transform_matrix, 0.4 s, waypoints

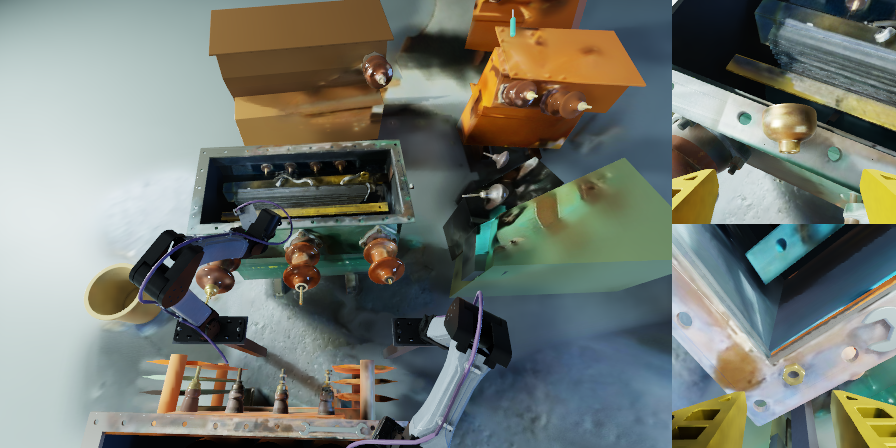R -261 -184 865, -2 2 -100, 57 82 0, 42. L 327 235 807, 64 33 -70, 45 -89 -1, 72. Camera -145 -42 1767, 45 0 -89, 1 -100 1
right matrix: -0.824 0.566 -0.023 -0.261 0.565 0.825 0.021 -0.184 0.031 0.004 -1.000 0.865; gripper: 0.042
left matrix: 0.626 0.452 0.635 0.327 0.313 -0.892 0.327 0.235 0.715 -0.006 -0.699 0.807; gripper: 0.072

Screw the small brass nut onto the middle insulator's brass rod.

right matrix: -0.642 0.767 0.001 -0.253 0.767 0.642 0.006 -0.187 0.004 0.005 -1.000 0.831; gripper: 0.037
left matrix: 0.631 0.441 0.638 0.353 0.315 -0.897 0.309 0.240 0.709 0.006 -0.705 0.790; gripper: 0.073
